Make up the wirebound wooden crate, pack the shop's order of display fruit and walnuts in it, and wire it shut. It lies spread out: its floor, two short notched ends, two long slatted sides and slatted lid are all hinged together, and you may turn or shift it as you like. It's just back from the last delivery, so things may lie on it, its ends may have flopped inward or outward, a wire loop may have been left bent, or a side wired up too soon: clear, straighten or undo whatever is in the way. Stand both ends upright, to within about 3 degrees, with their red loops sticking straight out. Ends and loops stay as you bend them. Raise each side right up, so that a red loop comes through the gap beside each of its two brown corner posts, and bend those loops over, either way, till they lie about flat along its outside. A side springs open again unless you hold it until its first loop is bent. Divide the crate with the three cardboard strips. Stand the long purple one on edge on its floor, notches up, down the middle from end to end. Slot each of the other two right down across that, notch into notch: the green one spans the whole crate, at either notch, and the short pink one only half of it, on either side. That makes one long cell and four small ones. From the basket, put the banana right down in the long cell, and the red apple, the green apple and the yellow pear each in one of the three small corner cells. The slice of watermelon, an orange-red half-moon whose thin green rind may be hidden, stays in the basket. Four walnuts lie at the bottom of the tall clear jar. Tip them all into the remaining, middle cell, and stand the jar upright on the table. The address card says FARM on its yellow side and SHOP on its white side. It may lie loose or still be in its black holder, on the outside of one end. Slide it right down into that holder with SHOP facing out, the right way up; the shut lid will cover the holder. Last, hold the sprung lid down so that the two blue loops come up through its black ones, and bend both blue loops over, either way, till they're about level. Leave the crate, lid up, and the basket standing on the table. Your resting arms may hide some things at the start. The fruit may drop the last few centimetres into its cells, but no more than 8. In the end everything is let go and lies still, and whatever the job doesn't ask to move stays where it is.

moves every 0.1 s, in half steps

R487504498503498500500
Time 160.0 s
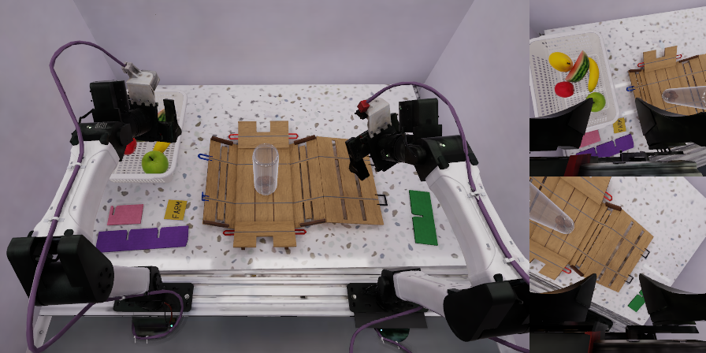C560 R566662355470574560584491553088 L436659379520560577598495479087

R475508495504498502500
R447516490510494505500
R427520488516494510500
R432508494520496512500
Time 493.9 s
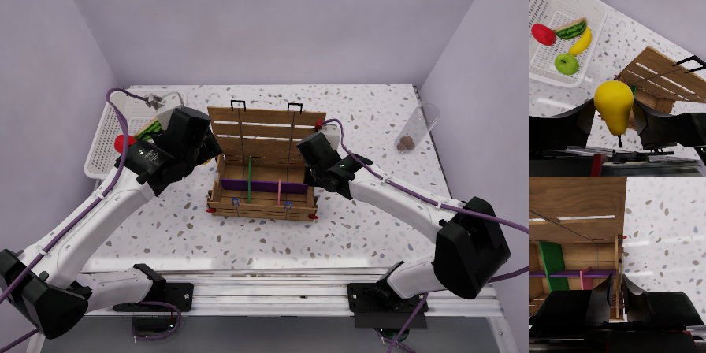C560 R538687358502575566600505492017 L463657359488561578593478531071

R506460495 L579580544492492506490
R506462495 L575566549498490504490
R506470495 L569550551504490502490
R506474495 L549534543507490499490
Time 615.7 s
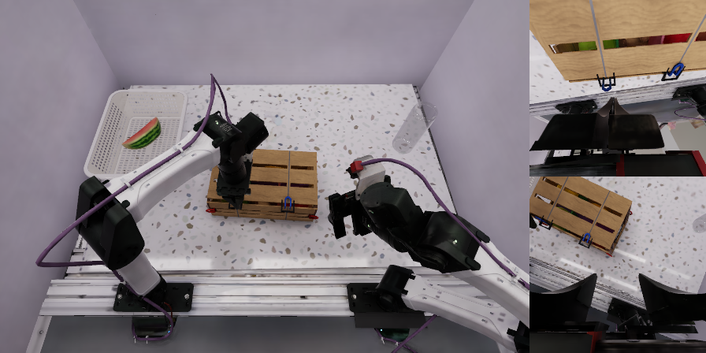C560 R551664321472565571593500536086 L486678331506600506599495487000

R481488518508498504500 L483502496500496513500
R481488518507498502500 L485502494499496511500
R481488518507498502500 L485500494499496511500
R484488516507498502500 L484498493501496510500
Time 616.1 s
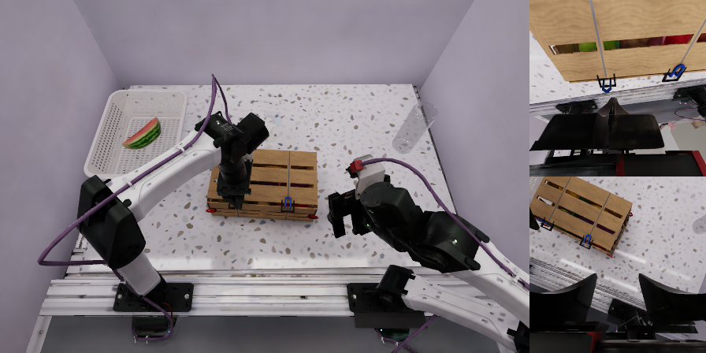C560 R550663321472564571593500537086 L486679331505600506599495487000

R486488514507498502500 L484498493501498510500
R486490514507498502500 L485496492501498510500
R486490514505498503500 L485498492499498511500
R488490513505498503500 L482498491499498511500
R488492513 L482496491499496511500
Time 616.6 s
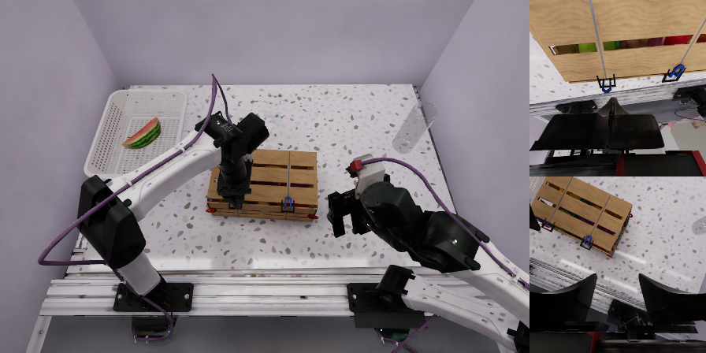C560 R550663322472563572593500537086 L486679331506600506599495487000

R486492512 L482496491501496510500
R486492512 L484496490501498510500
R486492512 L482496491499498511500
R486492512 L482496491499498511500
R486492512 L482496491499496511500
R486492512 L484496490501498510500
R489492512 L484496490501498510500
R489492512 L482496491499498511500
R488492510 L482496491499496511500
R486492512 L482496491499496511500
R486492512 L484496490501498510500
R489492512 L482496491499498511500
R486492512 L482496491499498511500
R486492512 L482496491499496511500
R486492512 L484496490501498510500
R488492510 L484496490499498511500
R488492510 L482496491499498511500
R486492512 L482496491501496510500
R486492512 L482498491499496511500
R486492512 L482498491499498511500
R486492512 L478500490499498511500
R488492510 L475502489499498511500
R488492510 L475504489499498511500
R488492510 L474506491499498511500
R486492512 L476504497499498511500
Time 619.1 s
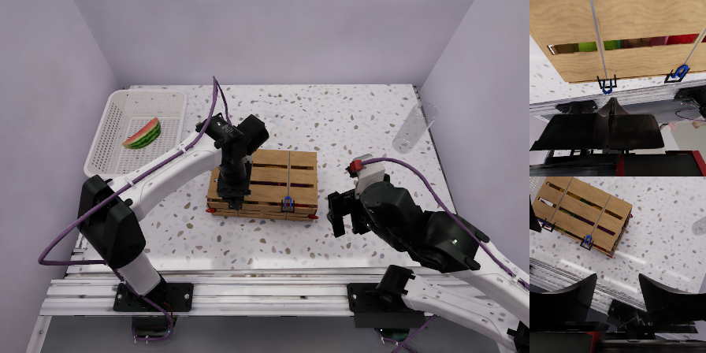C560 R550663322472563572593500537086 L485680331505600505599496487000

R488492510 L476502502499498511500
R486492512 L477502507501498510500
R488492510 L478504511501498510500
R488492510 L480504517501500510500
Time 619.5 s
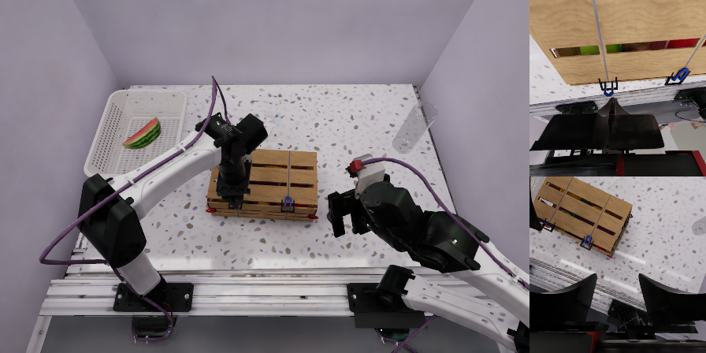C560 R550663322472563572593500537086 L485681332505600505599496488000

R488492510 L483506520499500511500
R488492510 L485504526499500511500
R489492512 L487500532502500509500
R488492510 L487498534504500507500
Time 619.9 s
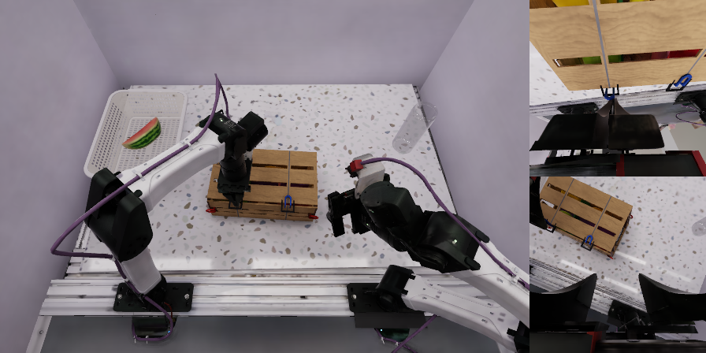C560 R550662322471563572593500537086 L485683335503600503599497488000

R489494509 L487500534504500507500
R488494507 L488500536504500507500
R491496508 L491498539504500507500
R492496509 L493498538505500506500
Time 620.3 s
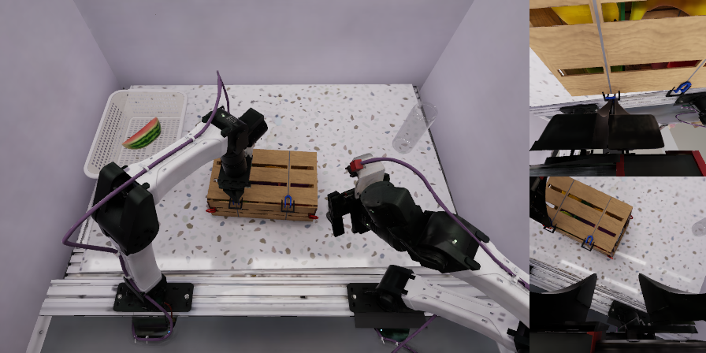C560 R550662322471563572593500537086 L485684338502600501599498487000

R492496509 L492498540507500505500
R491496508 L495502546510498505500
R490496506 L496504551511498504500
R490496506 L494508555512498505500
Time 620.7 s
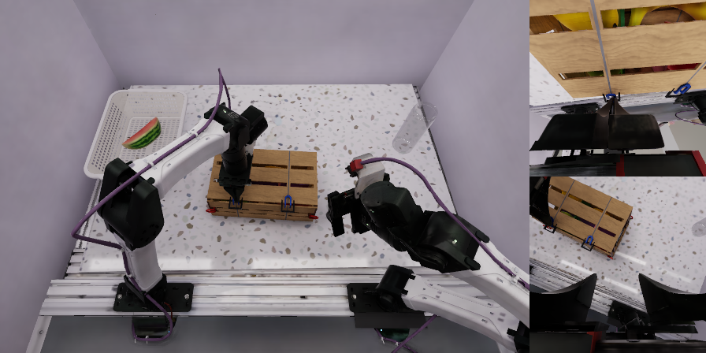C560 R550662322471563572593500537086 L485684339502600498599498487000

R491496508 L495512559514498504500
R492496509 L495510556515498506500
R494496508 L494510549512498505500
R492496506 L494508542509500508500
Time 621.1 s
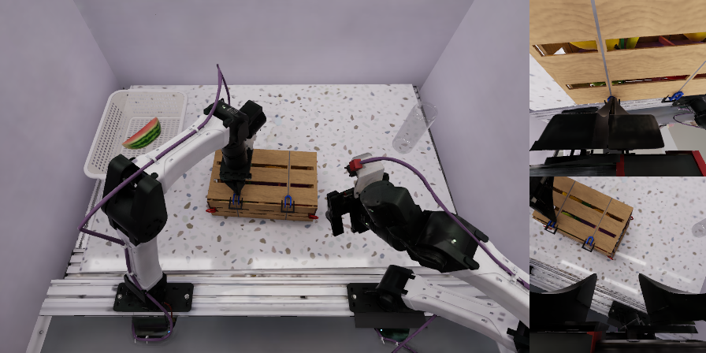C560 R549662323471562573593500537086 L485685344504600501599496487000

R493496504 L493504538509500508500
R493496504 L493492526508500509500
R494496505 L490480513508498509500
R494496505 L487458488505498509500
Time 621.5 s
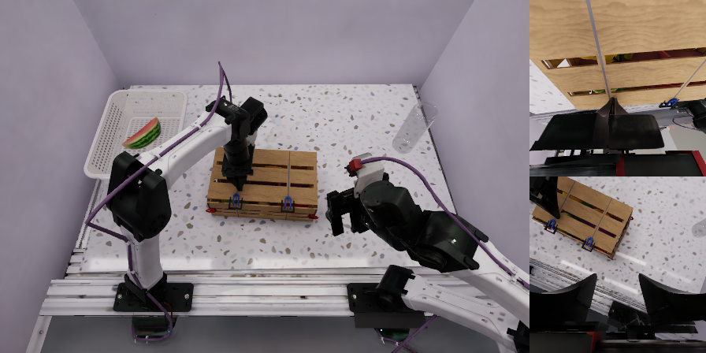C560 R549662323471562573593500537086 L487686348504600504599496487000

R494496505 L484446466503498510500
R494496505 L482448450501498510500
R494496505 L479446444502498509500
R494496505 L482446445504498507500
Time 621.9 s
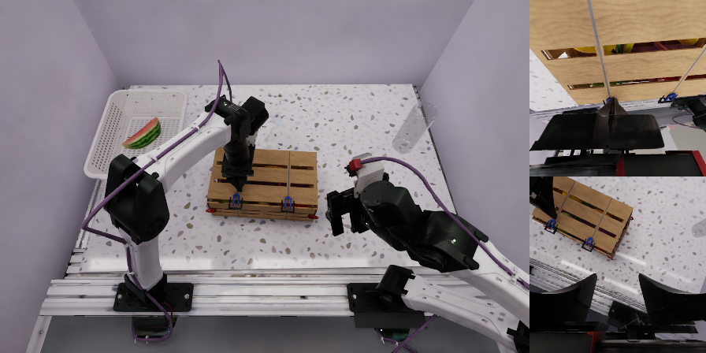C560 R549662323471562573593500537086 L487682345504600504599496487000

R493496504 L479456447502498509500
R494496505 L474468451499496511500
R494496505 L474478459498496513500
R494496505 L472480461498496513500
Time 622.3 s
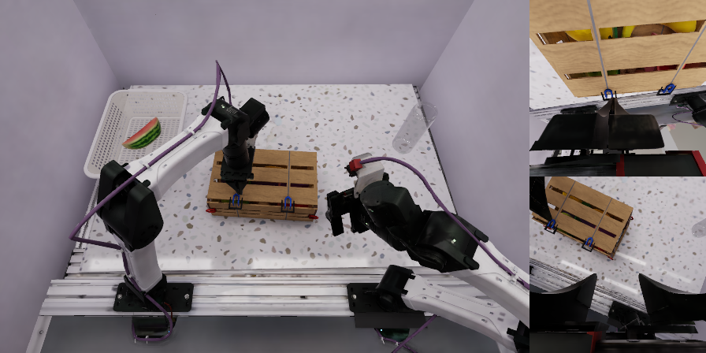C560 R549662323471562573593500537086 L487680342505600505599496487000

R494496505 L475476461499498511500
R494496505 L474474457501498510500
R494496505 L475472458501498510500
R493496504 L475474464501498510500
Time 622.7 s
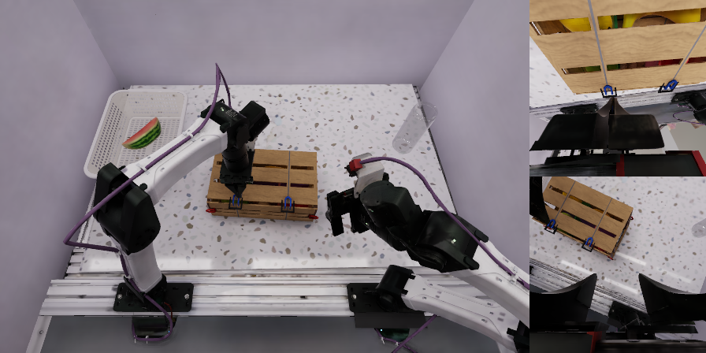C560 R549662323471562573593500537086 L487679339505600505599496487000

R493496504 L476476471501496510500
R494496505 L475480474499496511500
R494496505 L475480474499498511500
R494496505 L475480474501498510500
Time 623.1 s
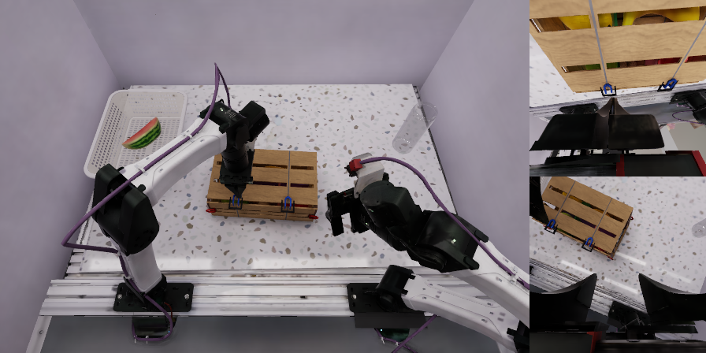C560 R549662323471562573593500537086 L487679339505600505599496487000

R493496504 L477480475501498510500
R494496505 L477480475501498510500
R494496505 L478480477501498510500
R494496505 L478480477501498510500
R493496504 L478480477501498510500
R494496505 L478480477501498510500
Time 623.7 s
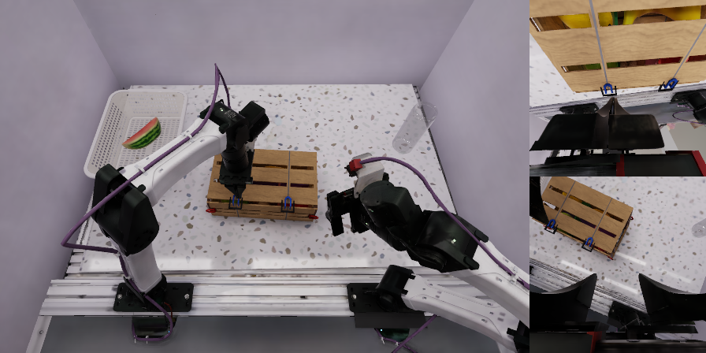C560 R549662323471562573593500537086 L486679339504600505599496487000

R494496505 L478480477501498510500
R494496505 L479480478501498510500
R493496504 L483486483499498508500
R493496504 L487494490
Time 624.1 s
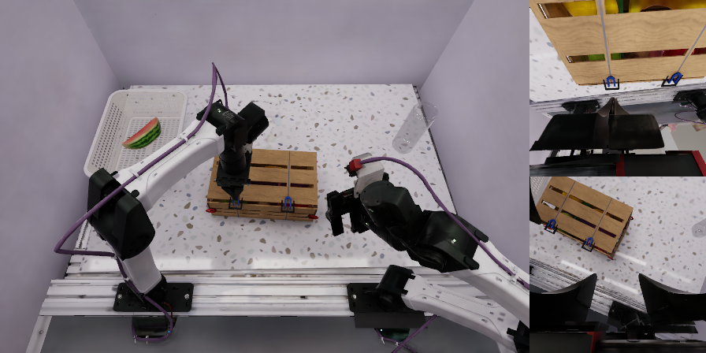C560 R549662323471562573593500537086 L484676336501600505599499488000

R494496505 L493500495
R494498505 L496500498
R494496505
R494496505
R494496505
R494496505
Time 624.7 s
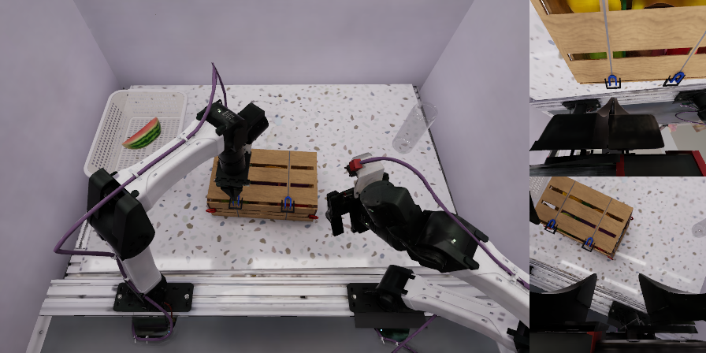C560 R549662323471562573593500537086 L484676336500600505599500488000

R494496505
R494496505
R494496505
R493496504
